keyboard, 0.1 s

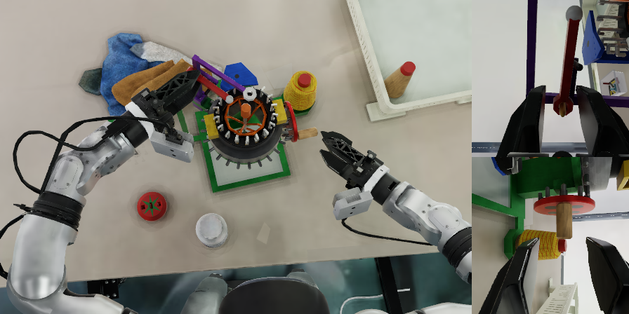R 157 790 229, -73 21 65, -6 -97 25, 37. L -61 656 295, 75 4 66, -1 100 -6, 25. Camera 927, 0 96 26, 100 0 0

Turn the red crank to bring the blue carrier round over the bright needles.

R> r1 x1 L> a4 s3
